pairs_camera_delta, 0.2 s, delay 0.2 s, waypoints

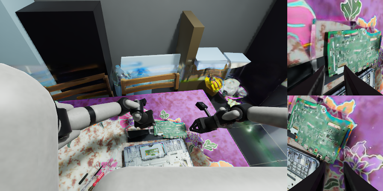R 249 167 714, -52 42 74, 83 3 56, 26. L 44 151 740, 52 46 72, 85 -35 -40, 27. Base. Camera 695, 0 -69 -72

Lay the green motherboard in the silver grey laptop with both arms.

R: position x=-4 y=+1 z=+7 rotation rx=-8.8 ry=+7.0 rz=+12.2 grip=+1 | L: position x=+4 y=-2 z=-1 grip=-1 | base forward=-1 left=+0 turn_left=+0.0
